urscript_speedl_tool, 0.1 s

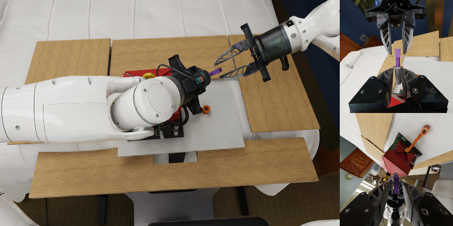R 136 446 348, -85 52 -10, 40 50 -77, 29. L 85 474 339, 56 53 64, 41 50 -76, 15. Camera 735, 0 90 44, 100 0 0

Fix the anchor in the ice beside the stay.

speedl(in_tool([0.004, -0.001, 0.025, 0.00, 0.00, 0.00]), a=5) # right
rq_move(168) # right
speedl(in_tool([0.000, 0.000, 0.000, 0.00, 0.00, 0.00]), a=5) # left
rq_move(255) # left
